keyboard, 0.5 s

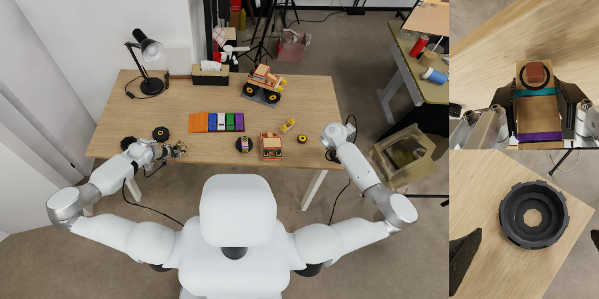R 566 1100 711, 43 87 25, 50 0 -86, 100. L -228 1147 751, 47 70 54, -79 6 61, 31. Camera 1177, 0 84 55, 100 1 0

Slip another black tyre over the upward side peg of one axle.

L> d36 r55 s6 k12 q5 l33 x13
